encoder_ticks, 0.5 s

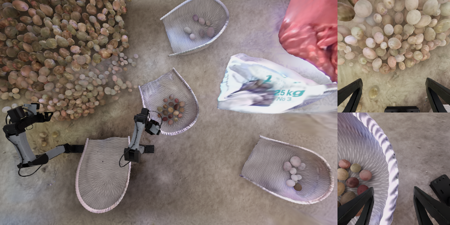R joints -10 84 66 -87 40 113, 169 -448 170, -31 -59 -74, -88 47 0, 62. L joints 12 78 98 -84 6 11, 281 352 312, 46 -1 -89, -1 -100 0, 98. Camera 161 -542 1433, 12 0 -99, 0 -100 0
1935,3005,2796,1055,2498,3339,62,2181,2938,3167,1097,2112,2170,98

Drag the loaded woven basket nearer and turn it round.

1900,3029,2730,1140,2496,3355,61,2181,2938,3167,1097,2112,2170,98
